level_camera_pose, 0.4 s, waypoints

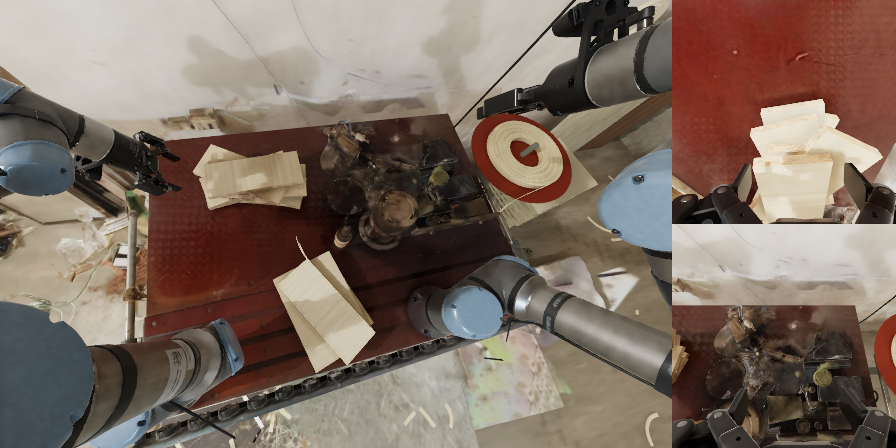R 361 340 368, -11 87 48, 98 0 22, 88. L -360 611 339, 42 90 14, -21 -5 98, 87. Camera 776, 10 94 33, 99 -11 0
R590585342489587548598500522088 L410653335542590514479495598087

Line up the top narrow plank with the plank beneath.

R566598354478591536596527491088 L413656335544589512475500597088
